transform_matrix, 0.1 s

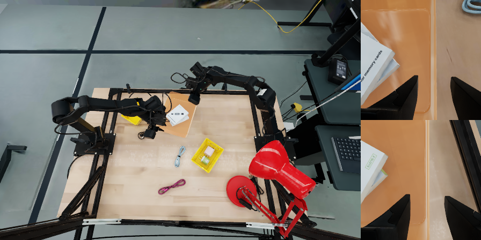R 301 -40 81, 8 41 -91, 96 -27 -4, 29. L 87 121 80, -11 -53 -84, -96 28 -5, 29. Camera -262 14 928, 42 1 -91, 2 -100 0
right matrix: 0.267 0.961 0.076 0.301 0.871 -0.275 0.406 -0.040 0.411 -0.043 -0.911 0.081; gripper: 0.029
left matrix: -0.263 -0.958 -0.112 0.087 -0.802 0.281 -0.527 0.121 0.537 -0.049 -0.842 0.080; gripper: 0.029

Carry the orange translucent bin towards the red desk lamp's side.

right matrix: 0.266 0.961 0.074 0.301 0.872 -0.273 0.406 -0.039 0.411 -0.044 -0.911 0.077; gripper: 0.030
left matrix: -0.256 -0.960 -0.111 0.087 -0.804 0.275 -0.527 0.120 0.537 -0.046 -0.842 0.077; gripper: 0.030
